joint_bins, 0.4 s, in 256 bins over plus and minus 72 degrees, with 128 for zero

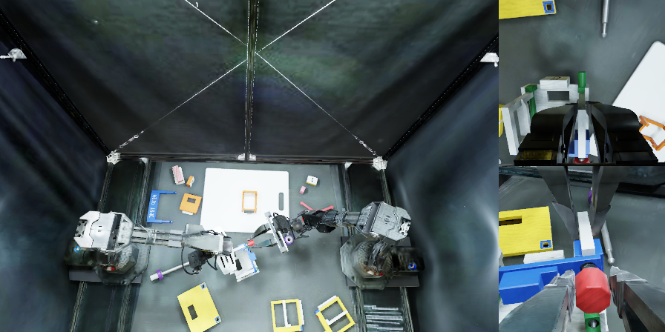R joints -27 11 47 -57 -63 29, 37 -22 148, -39 91 -15, 92 38 -5, 20. L joints -1 9 9 2 67 154, 2 58 132, 3 -7 -100, 92 40 0, 9. Camera -177 10 1254, 42 -2 -91, 2 -100 3

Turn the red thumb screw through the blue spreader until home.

126 130 126 126 127 205 69 128 128 128 128 128 128 0
